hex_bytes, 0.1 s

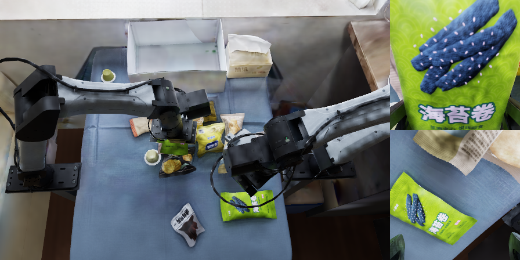R 153 743 187, -3 100 -1, 75 3 66, 89. L -55 819 309, 6 100 -1, 99 -6 -8, 76. Camera 860, 0 92 38, 100 0 0

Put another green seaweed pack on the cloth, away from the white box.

8738897CE7FB7FD9651B98008008008008008003C7
